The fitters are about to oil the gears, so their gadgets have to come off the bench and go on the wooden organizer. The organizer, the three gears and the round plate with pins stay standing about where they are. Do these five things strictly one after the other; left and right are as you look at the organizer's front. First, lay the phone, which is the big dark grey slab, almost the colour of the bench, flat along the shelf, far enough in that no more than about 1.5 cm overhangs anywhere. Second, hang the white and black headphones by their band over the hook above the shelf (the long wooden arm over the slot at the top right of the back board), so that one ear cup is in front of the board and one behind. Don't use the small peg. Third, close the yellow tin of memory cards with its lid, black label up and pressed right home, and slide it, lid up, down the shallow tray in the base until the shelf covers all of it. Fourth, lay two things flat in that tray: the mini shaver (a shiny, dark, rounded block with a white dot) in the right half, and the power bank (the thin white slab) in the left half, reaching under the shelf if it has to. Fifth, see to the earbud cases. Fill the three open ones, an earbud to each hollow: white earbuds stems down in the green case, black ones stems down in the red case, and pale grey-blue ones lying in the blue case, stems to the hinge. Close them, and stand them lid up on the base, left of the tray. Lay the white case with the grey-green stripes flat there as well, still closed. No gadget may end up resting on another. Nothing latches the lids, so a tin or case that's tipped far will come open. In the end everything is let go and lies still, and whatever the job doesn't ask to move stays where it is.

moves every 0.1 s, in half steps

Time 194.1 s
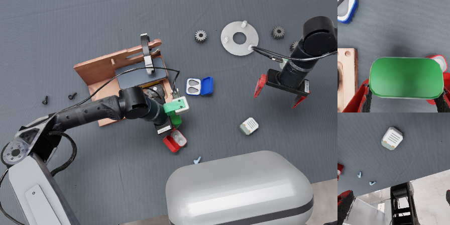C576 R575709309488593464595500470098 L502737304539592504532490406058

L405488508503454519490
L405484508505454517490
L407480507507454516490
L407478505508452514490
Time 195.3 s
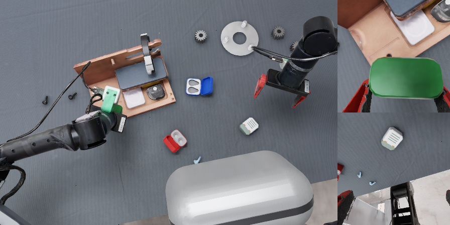C576 R575709309488593464595500470098 L459723305504591542595509471058

L458478498512474500490
L464482495508480500490
L474486497506486501490
L482490501506490501490
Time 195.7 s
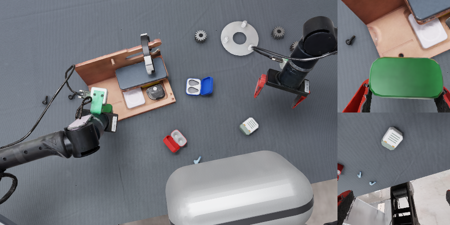C576 R575709309488593464595500470098 L453719304499588548599509487058

L492496500
L496500501
L496500501
L496500501
L496502501
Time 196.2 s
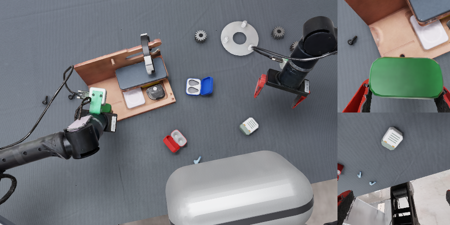C576 R575709309488593464595500470098 L452718305498587549599509488058

hold
hold
hold
L497510514502494498490
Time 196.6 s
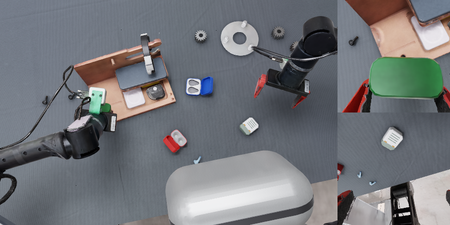C576 R575709309488593464595500470098 L452718305498587549599509488058

L488534553509478496490
L477566589516462491490
L478592606522456490490
L476604595522458492490
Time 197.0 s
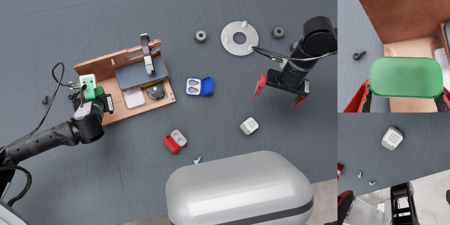C576 R575709309488593464595500470098 L444731323485579559598504519058

L482598572519466496490
L494568542513480498490
L507530516504494499490
L511504508
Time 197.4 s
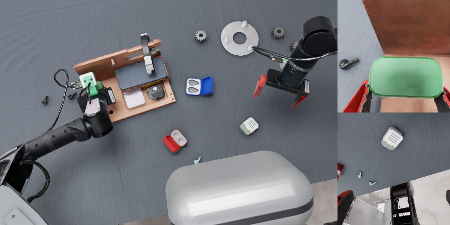C576 R575709309488593464595500470098 L441743329478576562595501532058

L505498505
L505498505
L506498503
L506498503
L506498503
L504498503
hold
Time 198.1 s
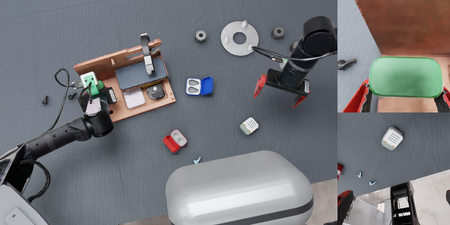C576 R575709309488593464595500470098 L442742330479575562595501532058

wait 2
L499504506
L498510510
L498514510
L498516508
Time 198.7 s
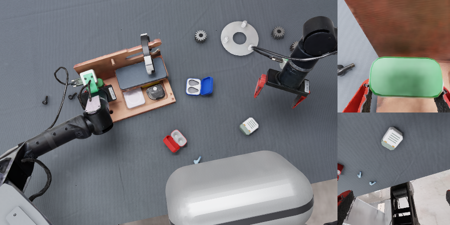C576 R575709309488593464595500470098 L442743332479575563595500532058

L499522504
L500526502
L500524498
L500518498
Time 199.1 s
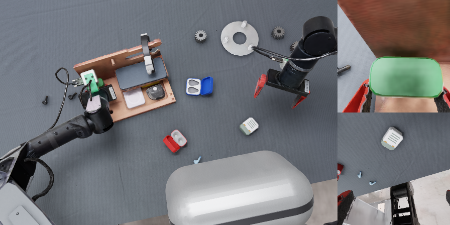C576 R575709309488593464595500470098 L441747333479575563595500532058

L501512496
L501508496
L501506496
L501506496
L501506496498502500514
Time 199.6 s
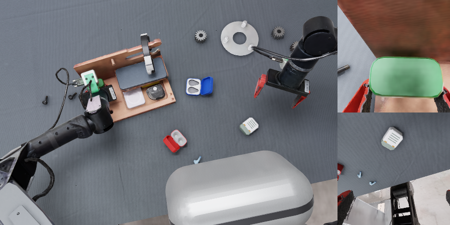C576 R575709309488593464595500470098 L441747333479575563595500532058

L500504498498500500511
L498504498498500500509
hold
hold
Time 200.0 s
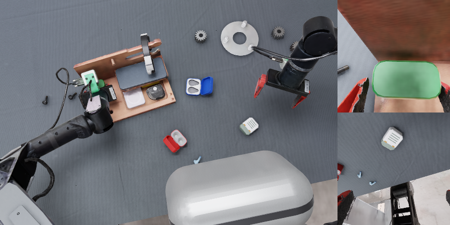C576 R575709309488593464595500470098 L441747333479575563595501531068

hold
L500486492
L501468486500498500500
L500448478502498500531
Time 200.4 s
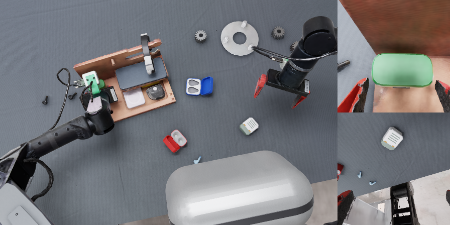C576 R575709309488593464595500470098 L443744331479576562595500531075

L499436471502498500531
L502430458500498500518
L503426452
L500452469
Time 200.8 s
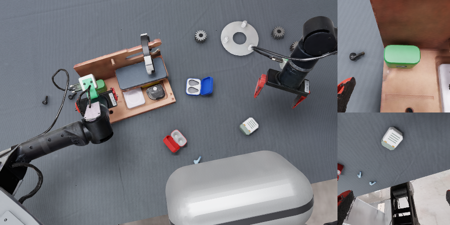C576 R575709309488593464595500470098 L444732323479576562595500531099

L496482491
L494498497
L496498497
L496498499
L496500499
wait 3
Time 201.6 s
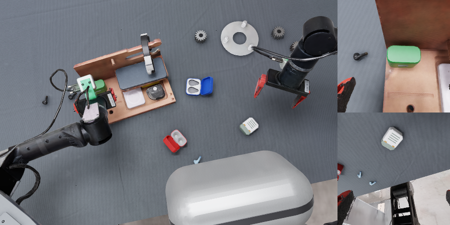C576 R575709309488593464595500470098 L444730323479575562595500532099

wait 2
L473502503500492500500
L404510510498470502500
L319516510498442502500
L258508498500424502500
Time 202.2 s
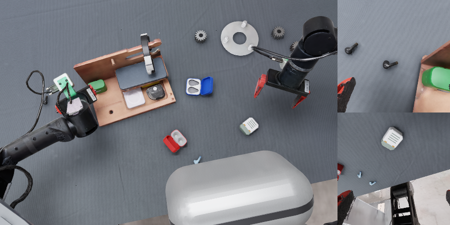C576 R575709309488593464595500470098 L421733324463576553582501557099

L244498477502420502500
L275490463504430503500
L351490468504454501500
L438494486502482500500
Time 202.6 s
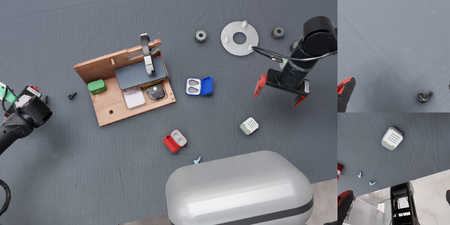C576 R575709309488593464595500470098 L383732317444575534553501585099

L490498500
L507500507
L507498507
L507498505
L507498507
L505500505
